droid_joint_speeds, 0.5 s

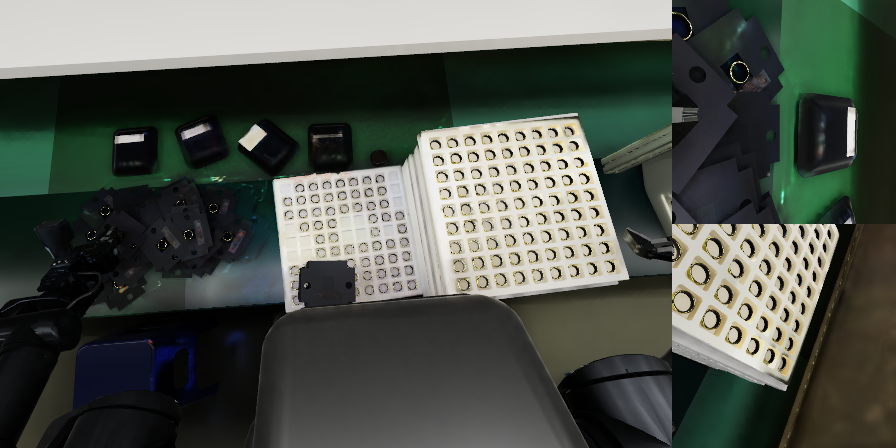R joints 24 -20 -61 -116 4 30 88, 266 -535 270, 72 38 -58, 49 -87 4, 107. L joints 37 57 8 -88 58 12 -4, 340 557 43, 71 4 -70, 5 -100 0, 0. Camera 155 25 870, 20 -1 -98, -7 -100 0

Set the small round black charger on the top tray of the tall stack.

[0.06, -0.03, 0.01, 0.00, -0.10, 0.00, -0.08, 0.40, 0.20, 0.06, 0.19, -0.16, 0.09, 0.05, 0.05, 1.00]
